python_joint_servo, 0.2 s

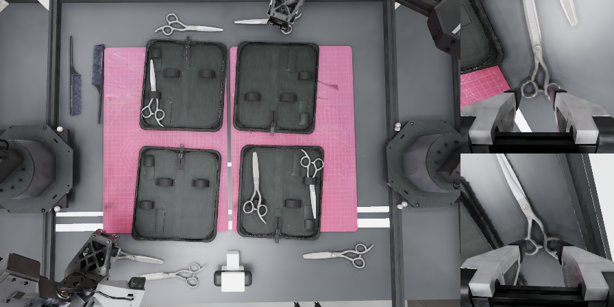R joints -48 37 -13 -2 69 -24, 364 -130 33, -2 -1 -100, 92 -38 -1, 34. L joints -46 -1 42 0 49 -25, -199 275 46, 2 1 -100, -93 36 -1, 33. Camera -3 1 700, 5 0 -100, -1 -100 0
right.servo_j([-0.838, 0.644, -0.232, -0.027, 1.203, -0.416])
right.gripper.move(0.034)
left.servo_j([-0.796, -0.011, 0.737, -0.005, 0.862, -0.429])
left.gripper.move(0.033)

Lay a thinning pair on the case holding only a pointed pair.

right.servo_j([-0.826, 0.639, -0.233, -0.032, 1.201, -0.412])
right.gripper.move(0.035)
left.servo_j([-0.802, 0.021, 0.741, -0.005, 0.823, -0.421])
